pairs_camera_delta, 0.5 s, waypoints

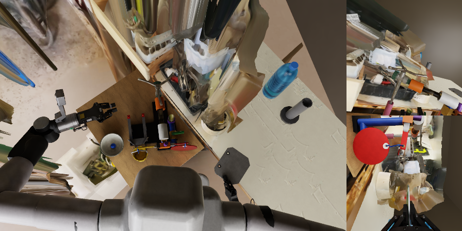R 202 243 1077, -32 -90 30, 5 -33 -94, 3. L -237 -30 1089, 93 -31 17, 35 71 -62, 23. Camera 1223, 1 -30 -95

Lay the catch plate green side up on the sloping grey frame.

R: position x=-47 y=-53 z=-76 rotation rx=+12.2 ry=-28.3 rz=-13.8 grip=-3 | L: position x=+36 y=-7 z=-41 rotation rx=-19.2 ry=+25.8 rz=-10.0 grip=+1
